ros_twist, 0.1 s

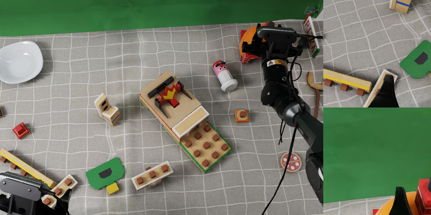R 633 -275 100, 96 -14 -26, -14 -99 -1, 46. L 242 249 169, 65 -24 -72, -34 -94 0, 58. Camera 94 41 929, 38 -3 -92, -7 -100 0

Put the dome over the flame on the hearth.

right_twist: {linear: {x: 0.000, y: 0.000, z: 0.000}, angular: {x: 0.02, y: -0.04, z: -0.01}}
right_gripper: {position: 0.008}
left_twist: {linear: {x: 0.000, y: 0.000, z: 0.000}, angular: {x: 0.00, y: 0.00, z: 0.00}}
left_gripper: {position: 0.058}
